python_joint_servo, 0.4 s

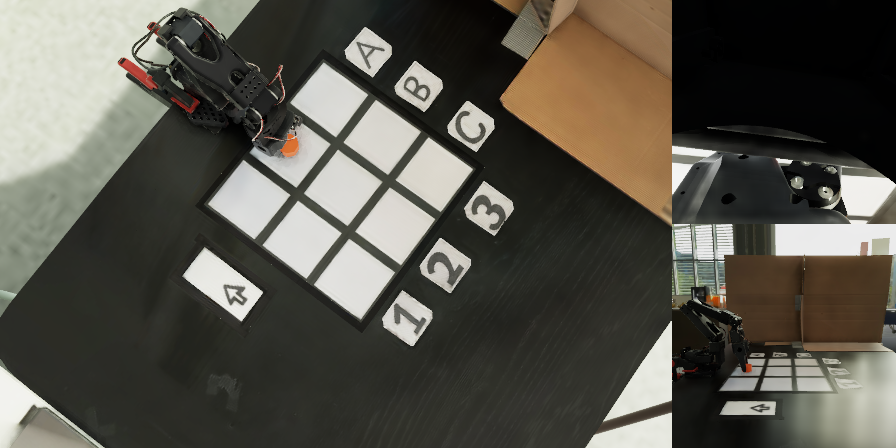R joints 4 -43 69 57 100, 116 2 13, 13 0 -99, -9 100 -1, 47. Camera 432 -301 1360, -13 18 -98, 81 59 0
arm.servo_j([0.066, -0.758, 1.208, 0.998, 1.753])
arm.gripper.move(0.047)

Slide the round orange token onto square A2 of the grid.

arm.servo_j([0.084, -1.233, 1.029, 1.451, 1.754])
arm.gripper.move(0.048)
